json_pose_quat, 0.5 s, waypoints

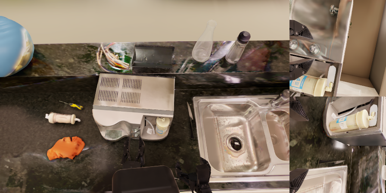R 268 -223 131, 80 13 -58, 14 -99 -1, 103. L 359 28 167, 100 -8 0, -8 -98 18, 46. Camera 37 -3 1291, 44 -2 -90, -2 -100 1
{"right": {"position": [0.268, -0.223, 0.131], "rotation": [0.039, -0.887, -0.061, -0.455], "gripper": 0.103}, "left": {"position": [0.359, 0.028, 0.167], "rotation": [0.090, 0.707, 0.035, 0.701], "gripper": 0.046}}

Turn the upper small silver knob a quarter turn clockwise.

{"left": {"position": [0.384, 0.025, 0.167], "rotation": [0.089, 0.705, 0.033, 0.703], "gripper": 0.038}}
